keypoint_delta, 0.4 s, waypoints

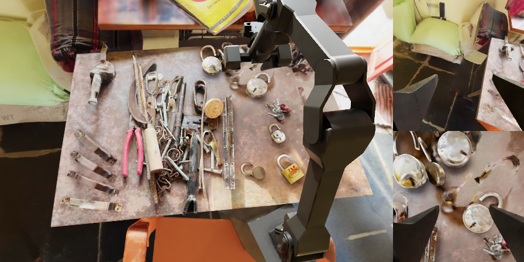R 176 501 393, -2 98 18, 100 1 8, 79. L -477 288 -26, -32 64 70, 91 0 42, 86. Camera 564, 1 94 34, 100 -1 0

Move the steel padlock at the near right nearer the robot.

R534500477500503489510503470 L500500500500500500500500500
